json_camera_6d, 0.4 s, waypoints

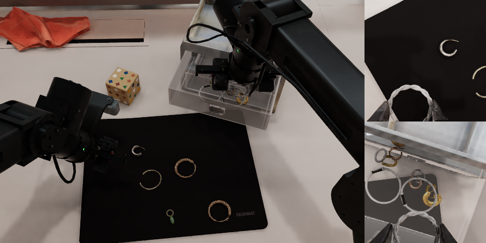R 111 -70 728, 1 24 97, 100 4 -2, 39. L -167 59 731, 16 18 97, 93 31 -21, 39. Camera 713, -1 -56 -83
{"right": {"position": [0.111, -0.070, 0.728], "rotation": [0.041, -0.970, 0.239, 0.999, 0.037, -0.021], "gripper": 0.039}, "left": {"position": [-0.167, 0.059, 0.731], "rotation": [0.336, -0.934, 0.121, 0.928, 0.306, -0.211], "gripper": 0.039}}

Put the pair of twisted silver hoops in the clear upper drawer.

{"right": {"position": [0.120, -0.071, 0.771], "rotation": [0.086, -0.965, 0.248, 0.996, 0.076, -0.052], "gripper": 0.033}, "left": {"position": [-0.167, 0.059, 0.731], "rotation": [0.336, -0.934, 0.122, 0.928, 0.306, -0.212], "gripper": 0.033}}
